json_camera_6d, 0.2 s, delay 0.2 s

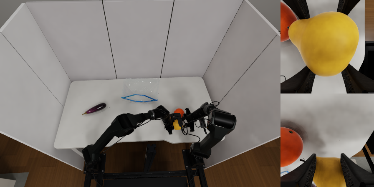R 301 212 1052, -44 52 73, 4 82 -56, 44. L 218 229 1053, 40 52 76, 6 81 -59, 44. Camera 1056, 1 -57 -82
{"right": {"position": [0.301, 0.212, 1.052], "rotation": [0.898, 0.220, 0.381, 0.037, 0.825, -0.564], "gripper": 0.044}, "left": {"position": [0.218, 0.229, 1.053], "rotation": [0.916, -0.277, -0.290, 0.059, 0.808, -0.586], "gripper": 0.044}}

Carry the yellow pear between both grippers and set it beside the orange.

{"right": {"position": [0.342, 0.231, 1.072], "rotation": [0.886, 0.153, 0.438, 0.148, 0.802, -0.579], "gripper": 0.044}, "left": {"position": [0.276, 0.249, 1.064], "rotation": [0.891, -0.364, -0.271, 0.153, 0.803, -0.575], "gripper": 0.044}}
